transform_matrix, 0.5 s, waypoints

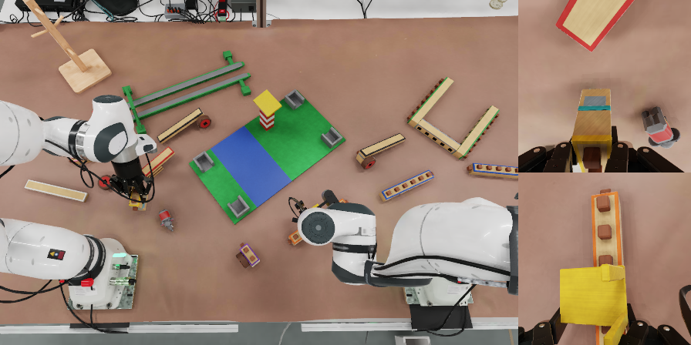R 120 -142 29, 21 -12 -97, -83 -54 -12, 66. L 191 417 69, -50 3 -87, -7 -100 0, 32. Camera -87 15 1036, 35 1 -94, -1 -100 -1
right matrix: 0.507 -0.835 0.214 0.120 -0.834 -0.538 -0.122 -0.142 0.217 -0.117 -0.969 0.029; gripper: 0.066
left matrix: 0.863 -0.066 -0.500 0.191 -0.057 -0.998 0.034 0.417 -0.501 -0.001 -0.865 0.069; gripper: 0.032

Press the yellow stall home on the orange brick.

right matrix: 0.507 -0.835 0.214 0.123 -0.834 -0.538 -0.124 -0.139 0.219 -0.116 -0.969 0.029; gripper: 0.086
left matrix: 0.863 -0.066 -0.500 0.191 -0.057 -0.998 0.033 0.417 -0.501 -0.001 -0.865 0.069; gripper: 0.000
